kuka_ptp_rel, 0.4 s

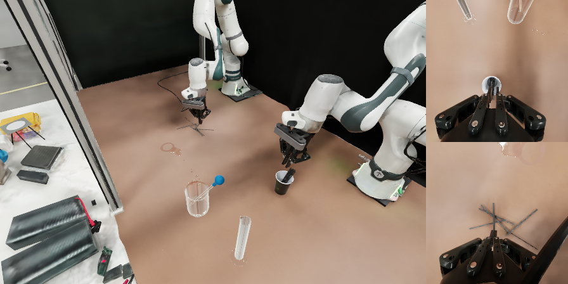R joints -6 18 34 -141 -21 157 7, 410 -273 40, 1 5 -100, 60 -80 -3, 3. L joints 0 -22 -38 -160 -19 152 -22, 352 308 162, 19 -5 -98, 2 -100 6, 14. Camera 924 659 789, -41 -64 -65, -84 54 0

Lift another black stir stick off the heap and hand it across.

R: PTP_REL {A1 -10.16, A2 -4.04, A3 14.43, A4 -0.57, A5 13.84, A6 -0.07, A7 -18.75}
R: GRIP(0.0)
L: PTP_REL {A1 -5.88, A2 0.67, A3 5.65, A4 5.82, A5 -8.86, A6 -4.36, A7 5.27}
L: GRIP(29.2)
